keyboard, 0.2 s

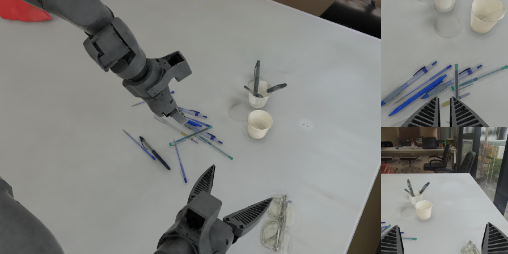R 98 643 326, 54 35 76, 82 -3 -57, 119. L -23 746 579, 36 91 19, 47 0 -88, 15. Camera 825, 0 81 59, 100 0 0

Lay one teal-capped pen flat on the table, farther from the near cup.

L> d9 f9 s7 k1 j2
